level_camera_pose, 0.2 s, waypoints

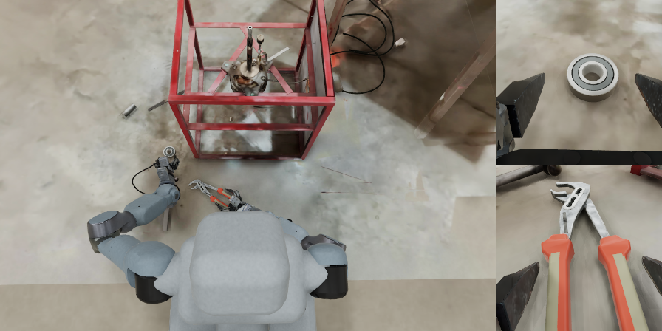R -126 1490 310, -75 44 49, 55 1 83, 90. L -406 1443 512, -21 55 81, 97 1 25, 76. Camera 1514, 1 95 31, 100 -1 0
R469873328425544549555501583090 L398861378479555581597501525076

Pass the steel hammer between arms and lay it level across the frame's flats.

R470872327426545550556500583101 L400860370486561578598501517070
